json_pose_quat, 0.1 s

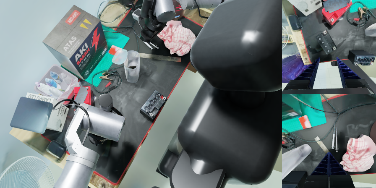R 367 -255 89, 19 3 -98, -18 -98 -7, 3. L 294 196 170, 14 -2 -99, -11 -99 0, 59. Camera 132 225 1010, 14 -25 -96, -86 -51 1
{"right": {"position": [0.367, -0.255, 0.089], "rotation": [0.025, -0.991, 0.095, -0.094], "gripper": 0.003}, "left": {"position": [0.294, 0.196, 0.170], "rotation": [0.005, 0.996, -0.056, 0.069], "gripper": 0.059}}

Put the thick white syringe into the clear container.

{"right": {"position": [0.369, -0.257, 0.089], "rotation": [0.023, -0.991, 0.097, -0.094], "gripper": 0.018}, "left": {"gripper": 0.060}}
